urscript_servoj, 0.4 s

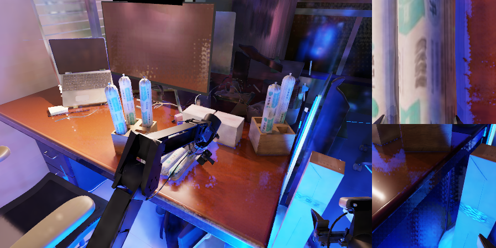R joints 1 1 0 -11 -1 -1, 240 -295 85, 97 4 -25, 4 -100 -1, 88. L joints -31 139 122 -42 -27 15, 540 71 41, 60 17 -78, -46 -73 -51, 51. Camera -127 79 588, 85 2 -53, 2 -100 -1
servoj([0.0230, 0.0225, -0.0004, -0.1959, -0.0180, -0.0168]) # right
rq_move(0) # right
servoj([-0.5428, 2.4221, 2.1296, -0.7384, -0.4783, 0.2694]) # left
rq_move(107) # left

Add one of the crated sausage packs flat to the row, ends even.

servoj([-0.5516, 2.4158, 2.1328, -0.7494, -0.4861, 0.2604]) # left
rq_move(45) # left
